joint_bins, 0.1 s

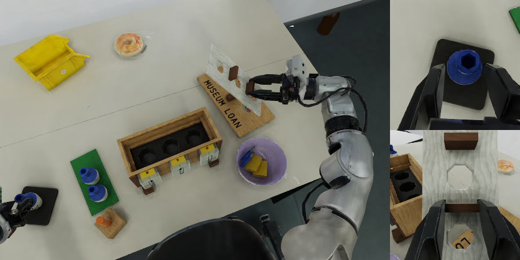R joints -55 -65 40 57 69 -11 85, 360 -239 185, 49 85 -18, 87 -49 1, 32. L joints -18 70 8 13 -37 55 -38, 312 365 70, 63 -13 -76, -20 -98 0, 38. Camera 82 8 688, 40 -14 -91, -34 -94 0

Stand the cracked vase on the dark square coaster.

128 128 128 128 128 128 128 0 130 133 132 123 124 133 127 117
